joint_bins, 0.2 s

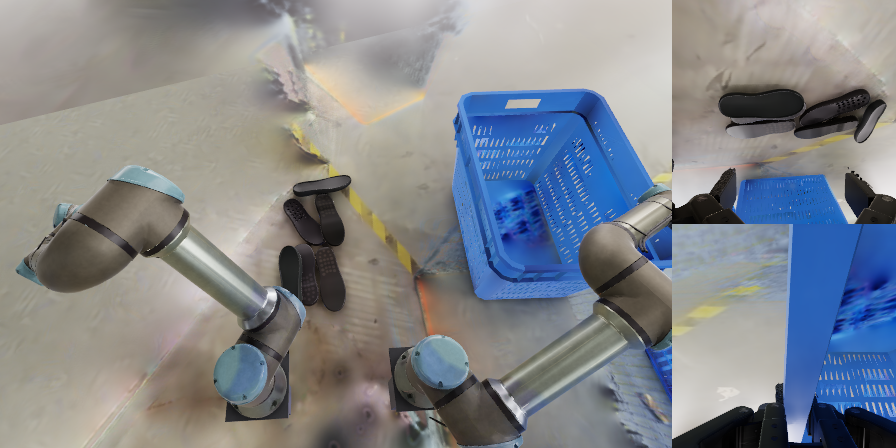R joints -152 -155 -41 -50 124 -52, 460 -1046 468, 65 -3 -76, 3 100 -2, 16. L joints -29 -124 -96 -89 62 159, 460 500 418, 15 -71 -69, 99 9 12, 87. Camera -154 12 1458, 52 -2 -85, -5 -100 -1

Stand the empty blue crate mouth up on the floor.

128 126 130 127 128 128 17 128 128 128 128 128 128 254
